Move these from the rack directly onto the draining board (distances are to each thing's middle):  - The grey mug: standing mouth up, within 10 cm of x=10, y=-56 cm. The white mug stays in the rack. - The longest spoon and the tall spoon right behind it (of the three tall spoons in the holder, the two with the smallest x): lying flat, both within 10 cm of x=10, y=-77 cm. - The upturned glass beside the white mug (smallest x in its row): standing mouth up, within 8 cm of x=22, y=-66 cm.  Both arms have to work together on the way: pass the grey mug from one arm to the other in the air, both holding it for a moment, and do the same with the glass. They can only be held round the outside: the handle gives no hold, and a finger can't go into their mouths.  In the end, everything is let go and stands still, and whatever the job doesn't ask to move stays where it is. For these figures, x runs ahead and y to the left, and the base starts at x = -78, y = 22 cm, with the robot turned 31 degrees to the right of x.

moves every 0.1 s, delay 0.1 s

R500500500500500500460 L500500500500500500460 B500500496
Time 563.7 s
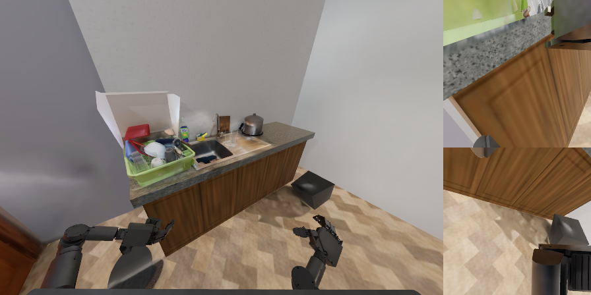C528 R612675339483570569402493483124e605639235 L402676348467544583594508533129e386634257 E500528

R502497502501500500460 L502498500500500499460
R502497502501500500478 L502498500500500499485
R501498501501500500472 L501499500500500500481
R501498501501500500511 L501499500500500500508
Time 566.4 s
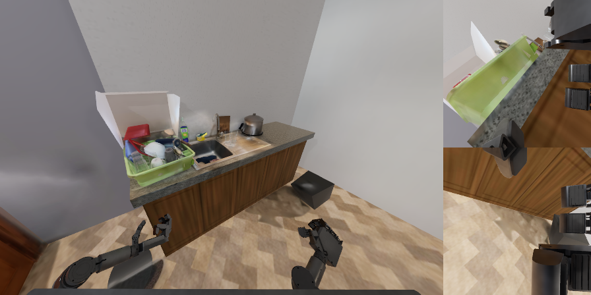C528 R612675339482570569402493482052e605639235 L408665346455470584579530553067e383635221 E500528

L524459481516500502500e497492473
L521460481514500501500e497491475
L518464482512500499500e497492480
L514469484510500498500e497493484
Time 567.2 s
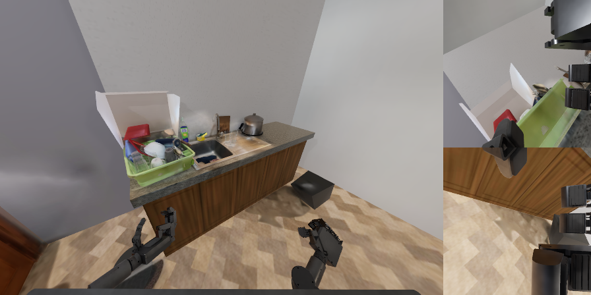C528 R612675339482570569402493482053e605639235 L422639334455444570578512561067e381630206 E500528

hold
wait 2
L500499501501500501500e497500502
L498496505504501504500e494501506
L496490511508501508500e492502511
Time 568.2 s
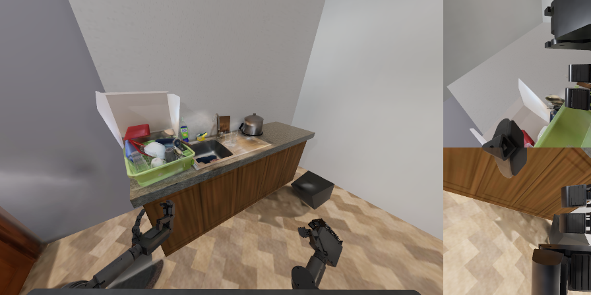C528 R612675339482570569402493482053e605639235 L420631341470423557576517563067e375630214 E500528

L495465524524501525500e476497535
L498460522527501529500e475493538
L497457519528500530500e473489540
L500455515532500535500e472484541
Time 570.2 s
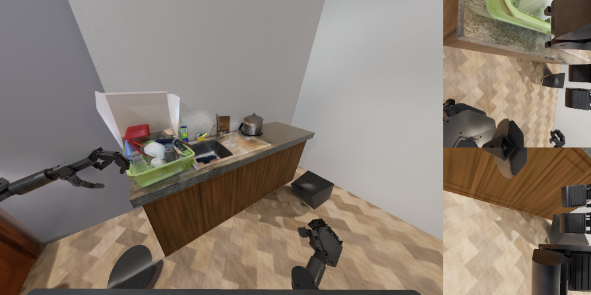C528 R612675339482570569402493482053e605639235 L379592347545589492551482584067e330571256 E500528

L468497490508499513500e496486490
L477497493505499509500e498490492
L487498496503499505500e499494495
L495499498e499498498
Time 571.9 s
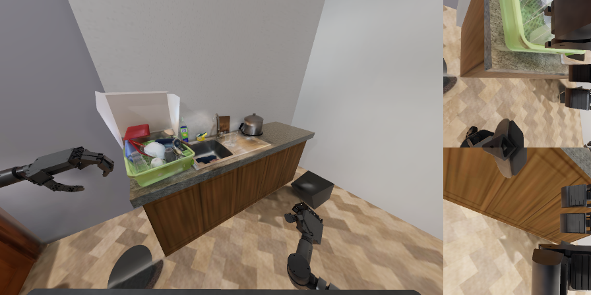C528 R595666357467567566408494460053e604638244 L366591343527596503553482583067e328565251 E500528

R450465539504482497500e497496523
R444461537505481497500e496495525
R440457534506480495500e496493526
R437453530507478494500e496492527
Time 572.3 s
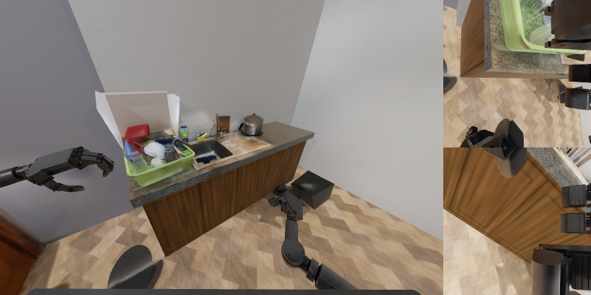C528 R572650374452565559423501436053e603636254 L366591343527596503553482583067e328565251 E500528

R434450524507477493500e497491527
R433447518508477490500e496489528
R432446511509477489500e496487529
R432447504510477488500e496485530
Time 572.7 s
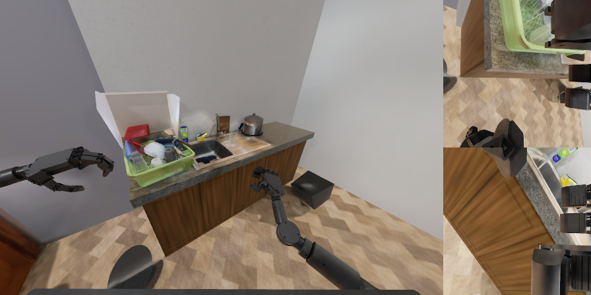C528 R543629383442566548451518415053e601632266 L366591343527596503553482583067e328565251 E500528

R433448497510477486500e495483529
R435451490511478484500e495482529
R438454483512478484500e495480528
R443459478513478482500e495479527
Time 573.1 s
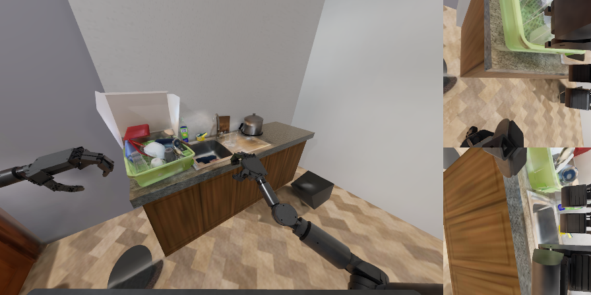C528 R514607381442572538489539409053e599624278 L366591343527596503553482583067e328565251 E500528

R448464474514479481500e496477526
R453470470514480480500e496476525
R460475468515482479500e496475524
R466481467515483478500e496474522
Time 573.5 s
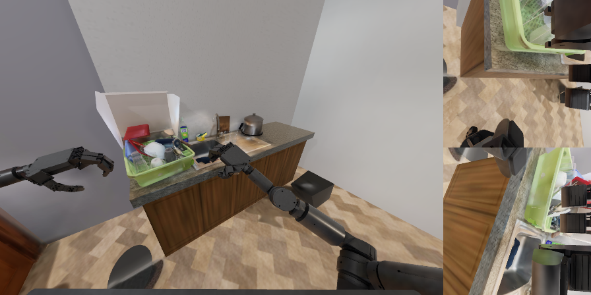C528 R492592369453580537530554421053e597614289 L366591343527596503553482583067e328565251 E500528

R473486468515484478500e495473521
R479491469516485478500e496472520
R485495472516486478500e496473517
R491497475515487478500e495473516
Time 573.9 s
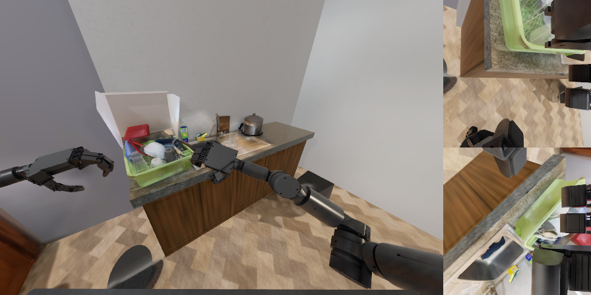C528 R481587356471583548565554446053e596603298 L366591343527596503553482583067e328565251 E500528

R496499478515489479500e496473514
R500502482514491479500e497474512
R505502486514492480500e496474510
R508502489514492481500e497476509
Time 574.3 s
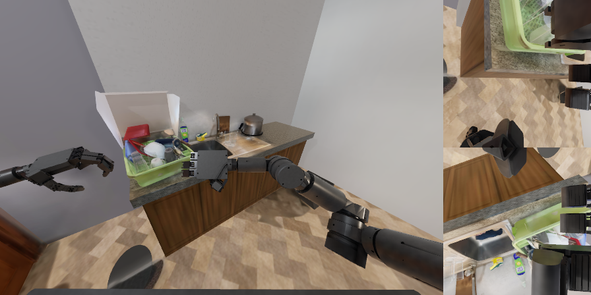C528 R480587346488578562587538469053e594591304 L366591343527596503553482583067e328565251 E500528

R510502492513493482500e496477507
R511502494511495483500e497479506
R512501496510496485500e497481505
R512499498510496487500e498484504
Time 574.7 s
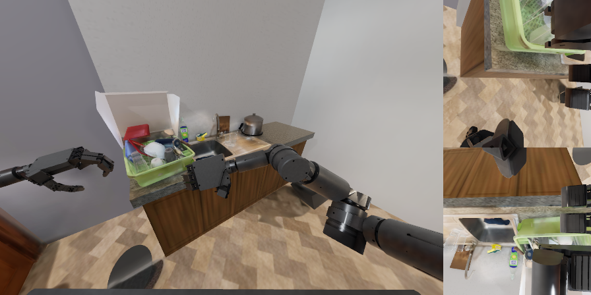C528 R484588343501566575597517483053e592582307 L366591343527596503553482583067e328565251 E500528

R511499499508497489500e498485503
R510499500507497490500e498488502
R509499500505498492500e498490502
R506499500503499495500e499493501
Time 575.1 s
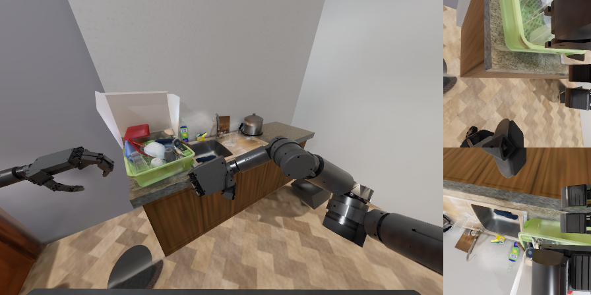C528 R489588343507556582599502489053e591576308 L366591343527596503553482583067e328565251 E500528

R503499500502499497500e500496501
Re500499500
hold
hold
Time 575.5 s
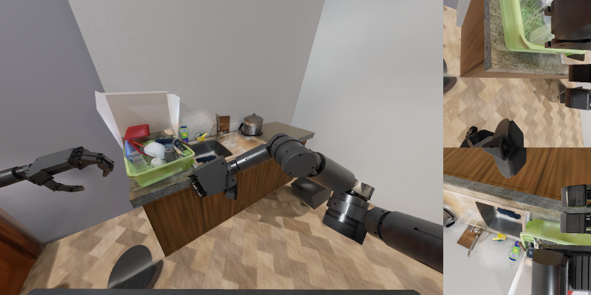C528 R490588343509554584600499490053e591574309 L366591343527596503553482583067e328565251 E500528

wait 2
B504498505
B509496509
B513494514
B517492515
B518491518
B519490518
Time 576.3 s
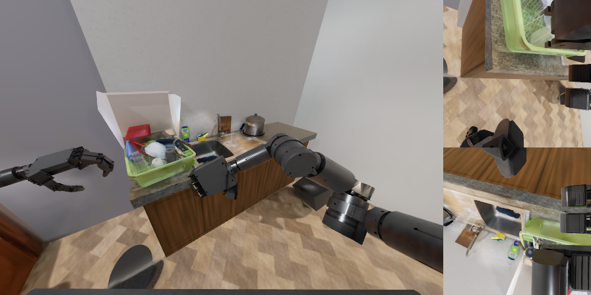C528 R490585348508554584600499491053e591572315 L365588348527596503553482583067e329562256 E500528

B519490518
B519490518
B518490518
B518491518
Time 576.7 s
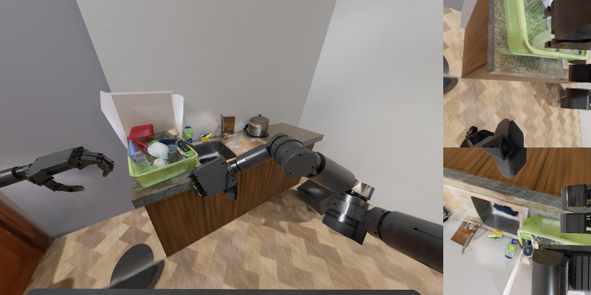C529 R493585344508554584600499492053e594571311 L368587344527596503552482583067e332562252 E500528

B518491518
B518491519
B518491519
B519490519
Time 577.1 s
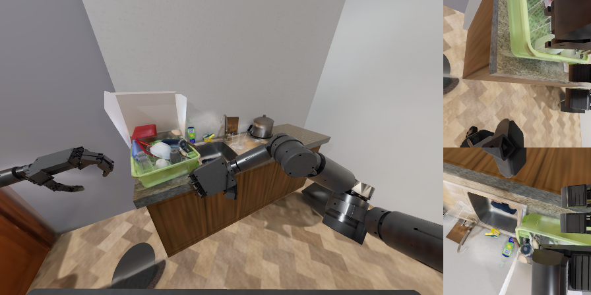C527 R490584347508554584600499491053e592571314 L366587347527596503552482583067e330561255 E500528

B519490519
B519490518
B518490518
B518490518
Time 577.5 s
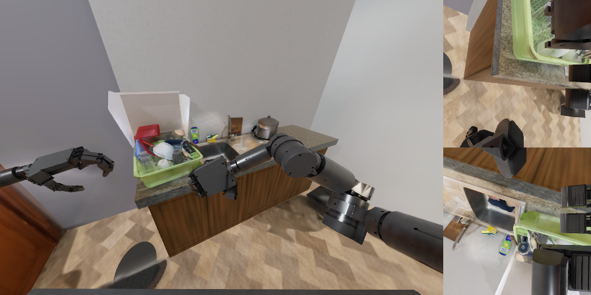C528 R493585341509554584600499491053e594572307 L368588342527596503553482583067e331562250 E500528

B518491518
B518491519
B518491519
B518490519
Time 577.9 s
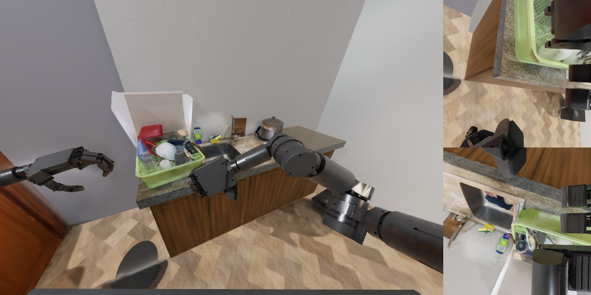C529 R492587347508554584600499491053e593574313 L367590348527596503553482583067e330564256 E500528

B518490518
B519490518
B519490518
B519490518
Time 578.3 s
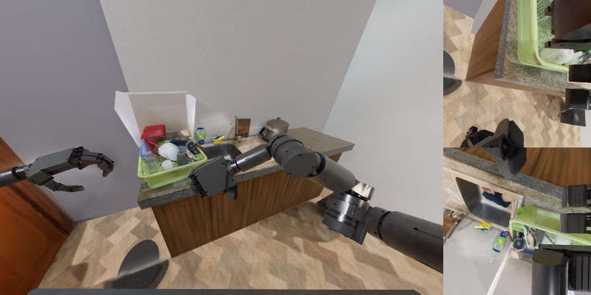C528 R493587348508554584600499491053e594574314 L368590348527596503553482583067e331564256 E500528

B518490519
B518490519
B518490519
B518491519
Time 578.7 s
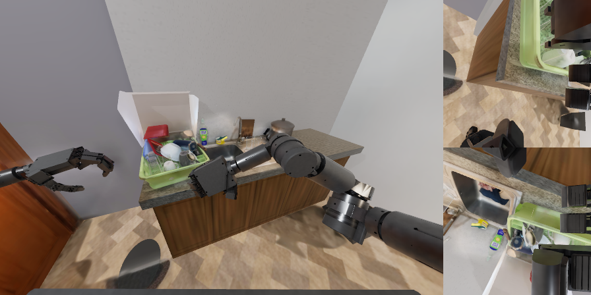C528 R492587346508554584600499491053e593574312 L368590345527596503552482583067e331564253 E500528

B518491518
B518491518
B518490518
B518490518
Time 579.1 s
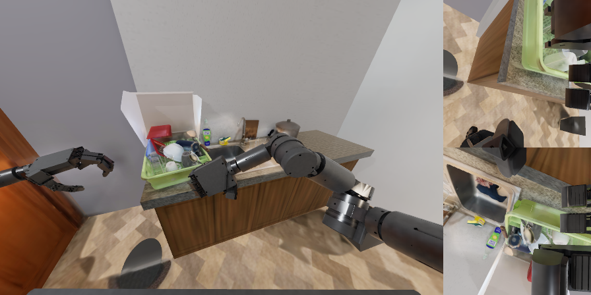C528 R492586347508554584600499492053e593573314 L367589346527596504552482583067e331563254 E500528

B518490519
B518490519
B518490519
B518490519
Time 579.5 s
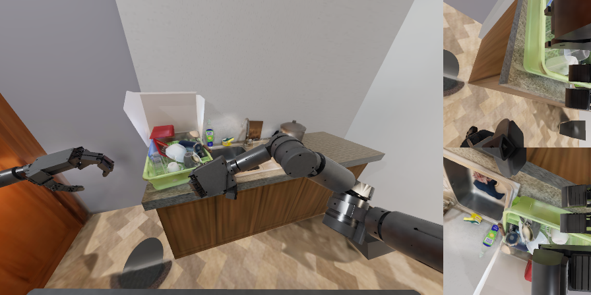C528 R491585348508554584600499491053e592572315 L367588348527596503552482583067e330562256 E500528

B518490518
B518490518
B518490518
B518490518
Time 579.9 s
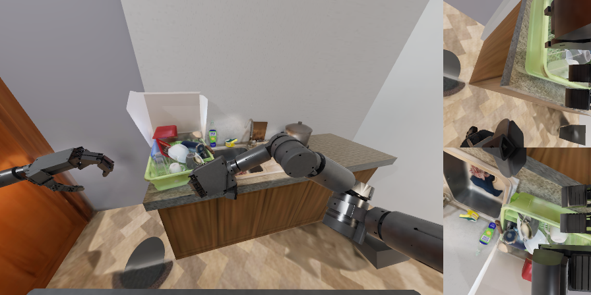C528 R491585347508554584600499491053e592572314 L367588346527596503552482583067e330562254 E500528

B518490518
B518490519
B518490519
B518490519
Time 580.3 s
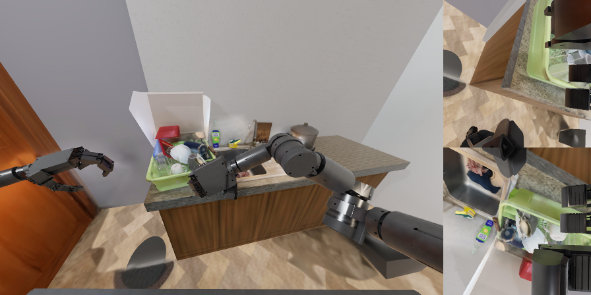C528 R492582347508554584600499491053e593568314 L367585347527596503553482583067e330559255 E500528

B518491518
B518491518
B518490518
B518490518
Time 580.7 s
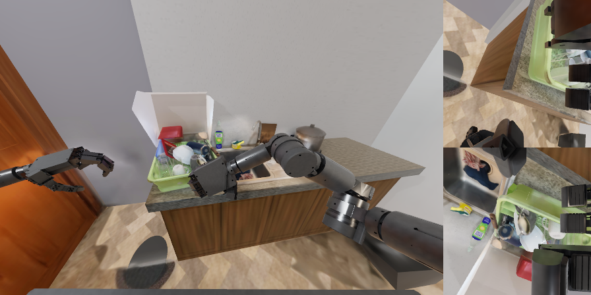C527 R487582348508554584600499491053e588569314 L362585348527596503553482583067e325559256 E500528

B518490519
B518490519
B518490518
B517490518
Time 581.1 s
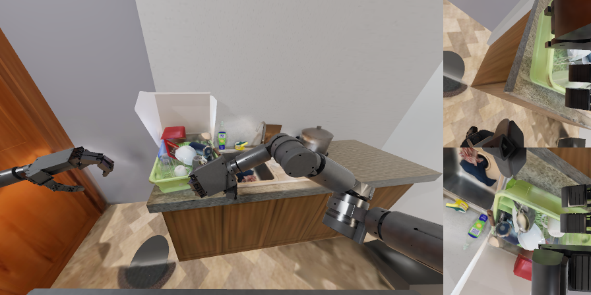C528 R492583342508554584600499491053e594570308 L368586342527596503553482583067e331560249 E500528

B517490518
B517490518
B518490518
B518490519
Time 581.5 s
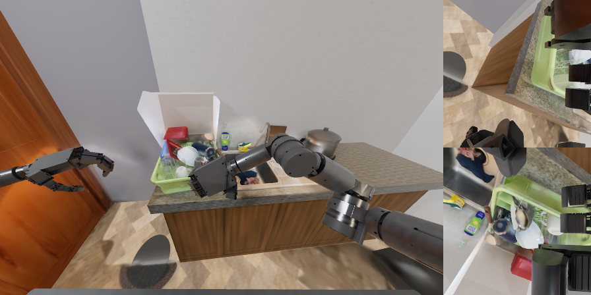C528 R490587346508554584600499491053e591574312 L366590346527596503553482583067e329564254 E500528

B518490519
B518490519
B518491519
B518491518
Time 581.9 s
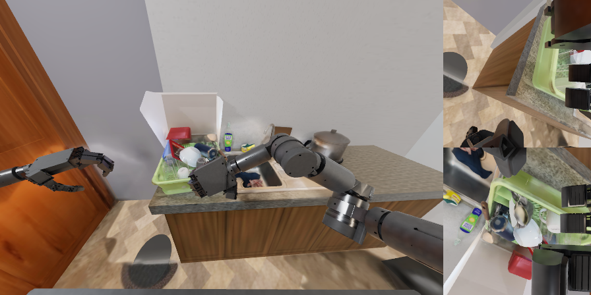C528 R494586344509554584599499490053e595573310 L370589346527596503554482583067e332563254 E500528

B518491518
B518491518
B518492519
B519492519
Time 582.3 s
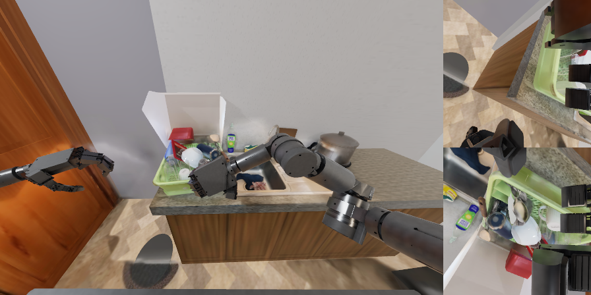C527 R492581350508554584600499492053e593567317 L367583349527596503552482583067e331558257 E500528

B519492519
B519492518
B519492518
B519493518
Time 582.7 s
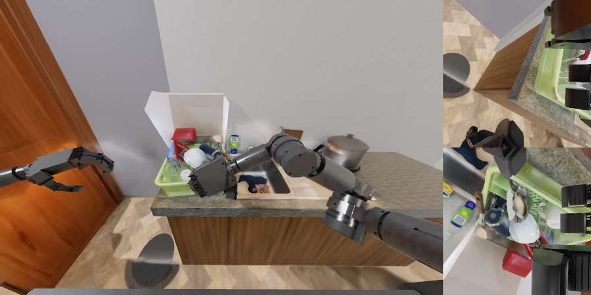C528 R491586348508554584600499491053e592573315 L367589348527596503553482583067e330563256 E500528

B519493519
B519493519
B519493519
B519492518
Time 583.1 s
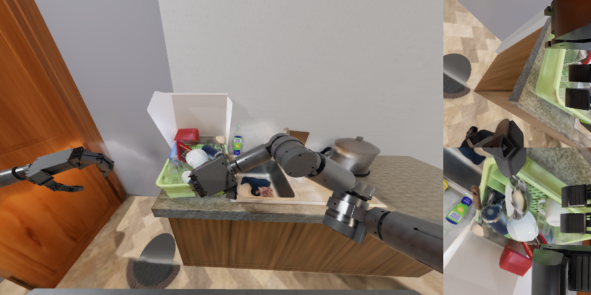C528 R494585348508554584600499492053e595572315 L369588347527596504552482584067e333562255 E500528

B519492518
B519492518
B519492518
B519493519
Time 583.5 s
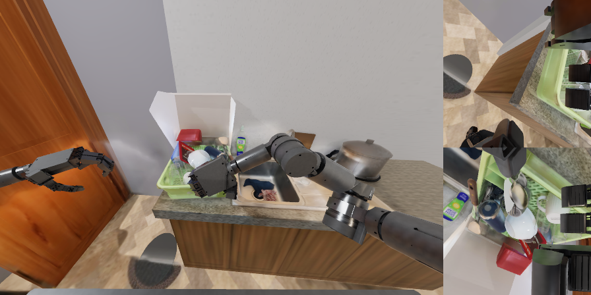C528 R493587348509554584600499491053e594574314 L368590348527596503553482583067e331564256 E500528

B515495514
B510497509
B506499505
hold
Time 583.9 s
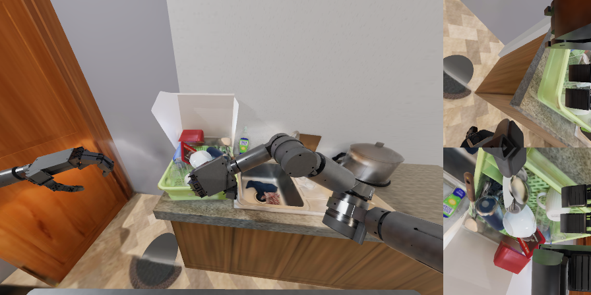C528 R493584347509554584600499490053e594571312 L369587348527596503553482583067e331562256 E500528

hold
hold
hold
E410539
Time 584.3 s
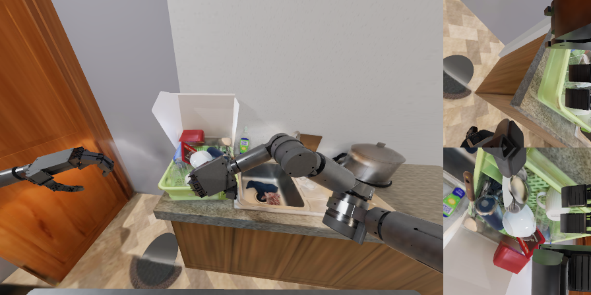C528 R493584346509554584599499490053e594571312 L369587348527596503553482583067e331562256 E498529

E410539
E457514
E492501
hold
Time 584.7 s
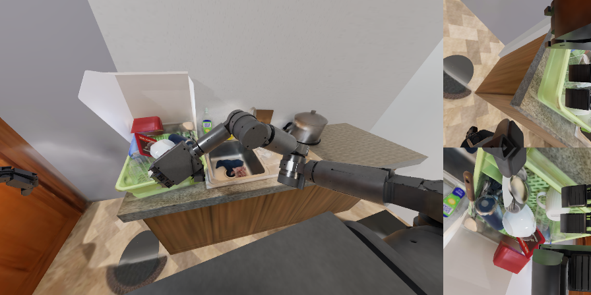C535 R460583339482554582598499522053e566570338 L341586302525596511525482595067e334560203 E482536

hold
R497508508501501501500e499507498
R492526524e497520494
R491541532501502499500e495528491
R495537524e495523491
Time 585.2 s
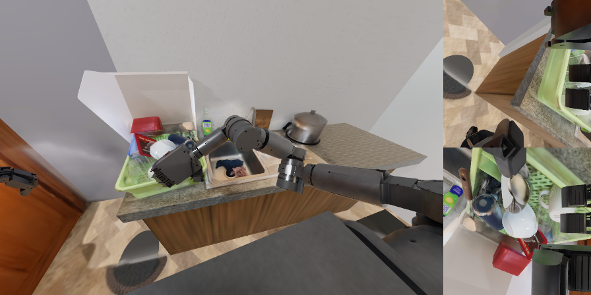C535 R457590346482552584598499521054e565574337 L341586301525596511525482595067e334560202 E482536

R498517509e498510496
R500503501
hold
hold
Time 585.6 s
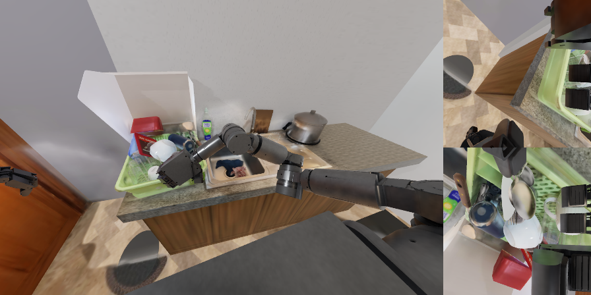C535 R456597350484552584598498520054e564579335 L341586301525596511525482595067e334560202 E482536

hold
R497501506e497497500
R492504520501499499500e493493499
R490507527e490490498
R493505520e493493498
R498503507e498498499
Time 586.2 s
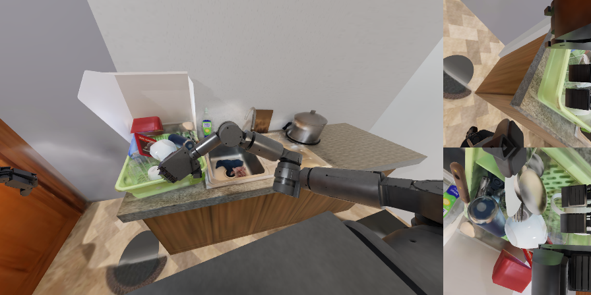C535 R454599359484551584598497521054e562577335 L341586301525596511525482595067e334560202 E482536

hold
hold
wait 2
R497502505e497499499
R492504514e492494497
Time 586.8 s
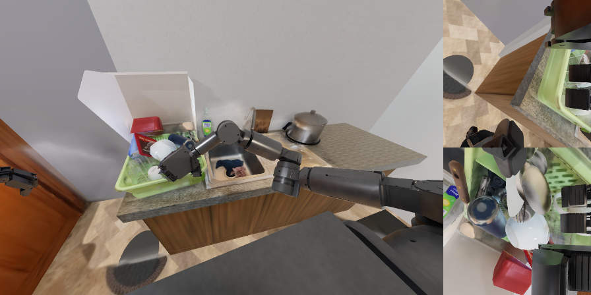C535 R453600360484552584598497521054e561576334 L341586301525596511525482595067e334560202 E482536

R492505514e491493497
R497502506e497497499
hold
hold
